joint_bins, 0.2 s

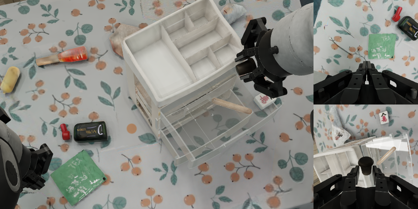R joints -133 46 129 -162 -45 144 76, 411 -207 264, 35 15 -92, -93 -3 -36, 26. L joints 4 -17 -8 -163 -15 142 -61, 339 215 145, -7 -11 -99, 41 -91 7, 1. Camera 118 39 876, 39 -11 -91, -26 -97 0

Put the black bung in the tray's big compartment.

146 114 136 144 148 114 146 1 128 128 128 128 128 128 128 0
